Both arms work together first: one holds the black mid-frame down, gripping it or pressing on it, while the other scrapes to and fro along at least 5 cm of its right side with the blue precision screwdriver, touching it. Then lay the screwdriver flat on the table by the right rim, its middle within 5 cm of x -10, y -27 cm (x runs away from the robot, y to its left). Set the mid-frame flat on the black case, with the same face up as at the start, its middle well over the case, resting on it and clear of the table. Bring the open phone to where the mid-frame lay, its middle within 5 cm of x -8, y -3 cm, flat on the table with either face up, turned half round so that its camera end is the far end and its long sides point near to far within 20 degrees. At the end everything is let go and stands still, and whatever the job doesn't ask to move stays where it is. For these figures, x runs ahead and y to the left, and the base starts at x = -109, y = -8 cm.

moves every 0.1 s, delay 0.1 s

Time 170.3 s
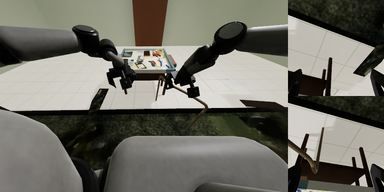C546 R542575340489594532405499469089e607507270 L471574343494599516408501461089e420508266

B520495500
B520496500
B519496500
B519496501
B519496501
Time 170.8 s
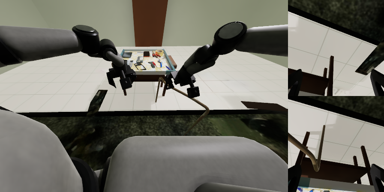C546 R543572339489594532405499469089e608504268 L473571342494599516408501461089e421505266

B519496501
B519495500
B519495500
B519495501
B519496500
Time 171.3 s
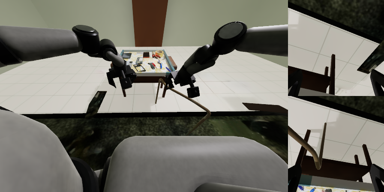C546 R539571342489594532405499468089e605503272 L469570344494599516408501460089e417505267

B519496500
B519496501
B519496501
B519495500
B519495500
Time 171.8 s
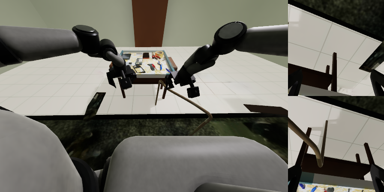C546 R546575338489594532405499469089e612507268 L476574341494599516408501461089e424508264

B519495500
B520496501
B520496501
B520496500
B519496500
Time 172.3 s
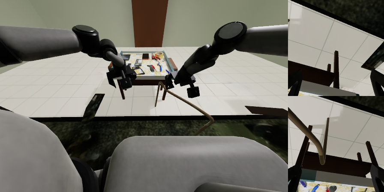C546 R543574340489594532405499469089e608506269 L472573343494599516408501461089e420508266

B519496501
B519496501
B519495500
B519495500
B519495501
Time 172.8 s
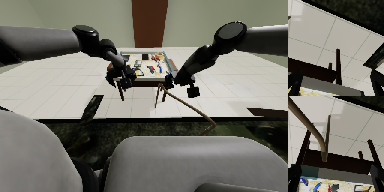C546 R544579342489594532405499469089e609511271 L473578345494599516408501461089e421512268

B519496500
B519496500
B519496501
B519496501
B519495500
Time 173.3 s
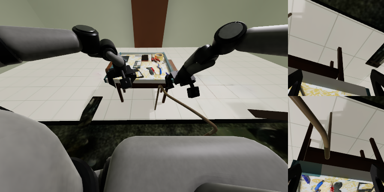C546 R541575339489594532405499469089e606508269 L470574342494599516408501461089e418509266

B519495500
B520495501
B520496501
B519496501
B519496500
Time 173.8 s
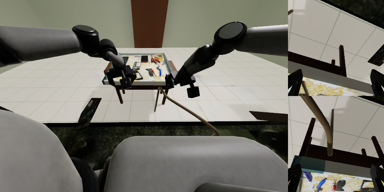C546 R542573340488594532405499468089e608505270 L471572342494599516409501459089e421507264

B519496500
B519496501
B519495501
B519495500
B519495500
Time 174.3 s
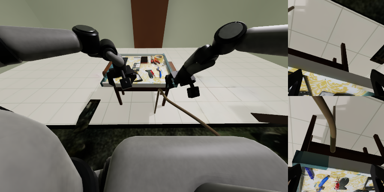C546 R539573341489594532405499469089e604506271 L468572344494599516408501461089e416507267

B519496500
B519496501
B519496501
B519496500
B519495500
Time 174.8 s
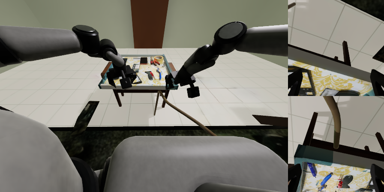C546 R542574339489594532405499469089e608506269 L472573342494599516408501460089e420507265

B519495500
B520495500
B520496501
B520496501
B519496500
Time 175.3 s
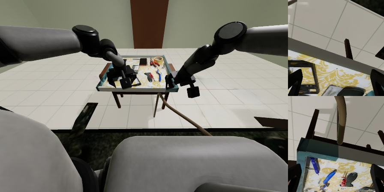C547 R545578338489594532405499469089e610510268 L474577341494599516408501460089e423511264

B519496500
B519496501
B519496501
B519495500
B519495500
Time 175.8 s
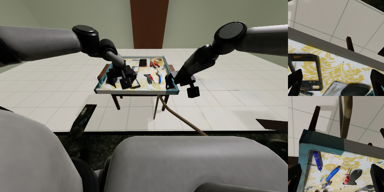C546 R542572339488594532405499468089e608504269 L471571341494599516408501460089e420506263

B519495501
B519496500
B519496500
B519496500
B519496501
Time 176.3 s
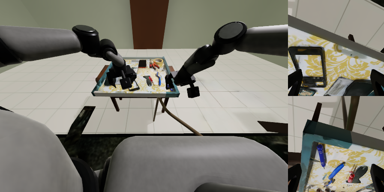C546 R539575339489594532405499468089e604508269 L468574341494599516408501460089e417509264

B519495501
B519495501
B519495500
B519496500
B520496500
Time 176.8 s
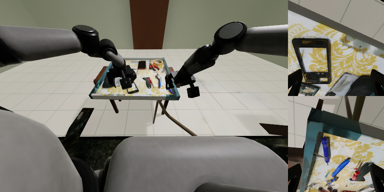C547 R540571343489594532405499469089e605504272 L469570346494599516408501461089e417505269

B520496500
B520496501
B519495501
B514496500
B509497500
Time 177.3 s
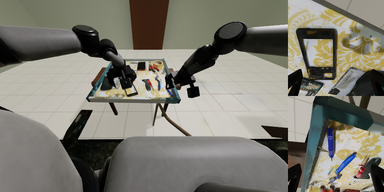C546 R541570336489594532404499470089e605502264 L470569340494599516407501462089e417504264

hold
hold
hold
hold
R498510509502500495460 L497512506499501500460
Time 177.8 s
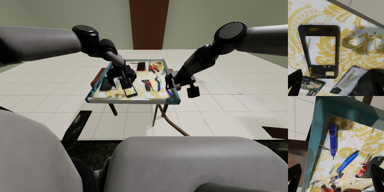C546 R541570335489594532404499470089e604503265 L470569339494599516407501462089e417504264

R497518517503501491460 L495522511499501501460
R495521517503501491460 L495527512499501500460
R496514510501500495466 L500518506499502500469
R499512506501500497482 L500515503499501500485
R501513504501501497494 L500515501500501500495
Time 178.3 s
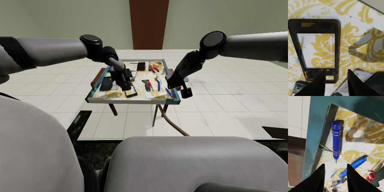C546 R540576341499593536405510471024e602505271 L468576344493598517407500463025e417508268

R500514502 L500516501
R499511502 L500515500
R500508504501500498500 L501511501
R501507502 L499508500
R500506500 L499508500
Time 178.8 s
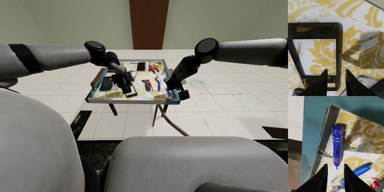C546 R539581342502593536405513471020e601508274 L468581345493598517407500464023e417510269

R501506500 L500508500
R501506500 L500509499
R500507500 L500509499
R499506500 L500508499
R499504499 L501506499
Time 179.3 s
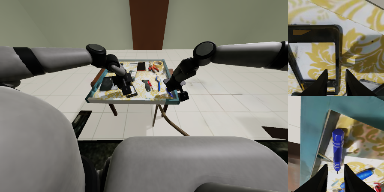C546 R540583343503593537405514471020e601509274 L468584345493598517407500464023e417510270

R500502499 L501504499
L501503499
L500503499
L500503499
L500502499
hold
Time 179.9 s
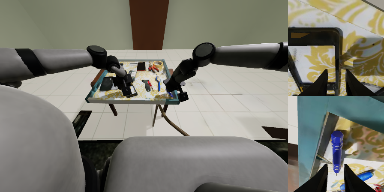C546 R540584343503593537405514471020e601509275 L468585345493598517407500464023e417511270

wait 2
R500505500 L500504500
R500509500 L500508500
R500510499 L500508499
R498507499 L501506500
R497504499 L500504501
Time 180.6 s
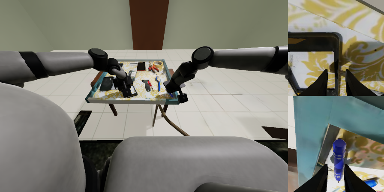C546 R541587343504593537405515472020e601510275 L468587345493598516407500464023e417512270

R497504499 L500504500
R497503499499500501494 L499503500499500500493
R497501499499500501494 L500501500500500500493
R497502499499500501491 L500501500500500500491
R498502499500500501495 L500501500500500500495
